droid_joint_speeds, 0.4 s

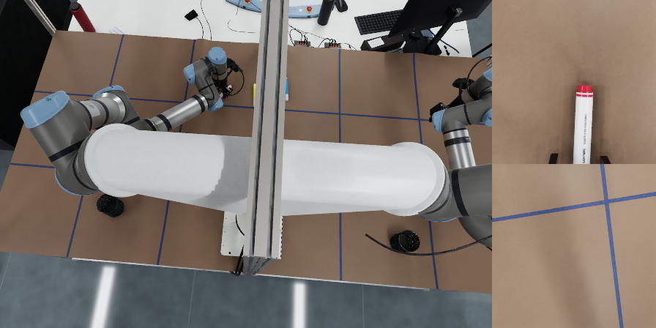R joints 90 -93 108 -111 140 3, 435 -742 276, -8 11 -99, -17 -98 -9, 87. L joints -47 -142 -52 -112 -121 -21, 663 202 19, 0 0 -100, -57 -82 0, 43. Camera -243 18 1522, 33 2 -94, 7 -100 0

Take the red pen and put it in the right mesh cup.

[0.00, 0.00, 0.00, 0.00, 0.00, 0.00, 0.01, 0.00, 0.00, 0.01, -0.01, 0.00, 0.00, 0.50]
